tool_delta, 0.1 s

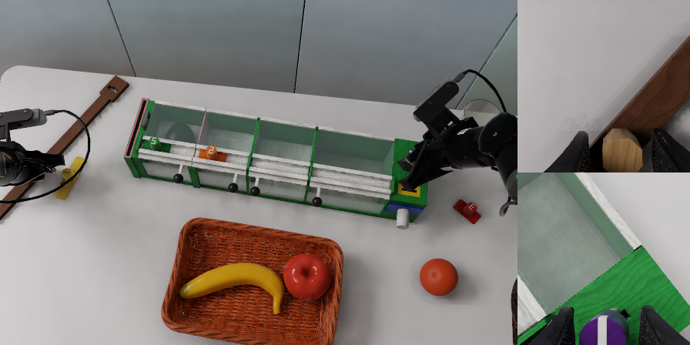R 265 806 394, -30 89 34, 73 -1 68, 36. L -436 913 418, -6 94 34, 98 -1 19, 31. Camera 939, 0 91 41, 100 0 0

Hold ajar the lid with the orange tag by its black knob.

R500502494499499500501 L502508473500502501506
